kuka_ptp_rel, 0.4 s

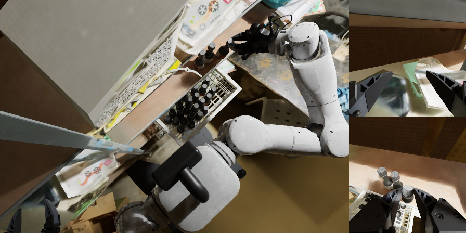R joints 5 48 12 -117 61 42 54, 265 -473 141, 75 25 -62, 31 -95 0, 26. L joints -36 61 -2 -126 -58 41 -61, 255 424 201, 90 -34 -26, -35 -94 -1, 90. Camera 87 -11 858, 15 -13 -98, -66 -76 0

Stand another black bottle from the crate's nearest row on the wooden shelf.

R: PTP_REL {A1 -2.33, A2 -5.02, A3 -0.90, A4 1.03, A5 1.64, A6 1.30, A7 -5.28}
R: GRIP(12.7)
